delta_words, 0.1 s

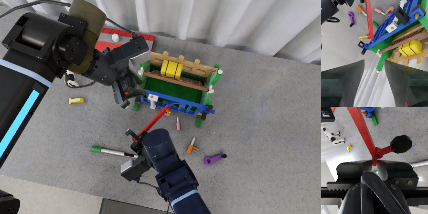R -65 649 42, -51 76 40, 57 65 -51, 9. L -46 485 151, 63 77 -10, -32 37 87, 33. Camera 768, 1 98 21, 100 -1 0

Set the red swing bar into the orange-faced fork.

R right 1 up 24 away 18 tipaway 13 ccw 12 tipright 6 close 9 L right 1 down 1 near 4 tipnear 1 cw 1 open 1
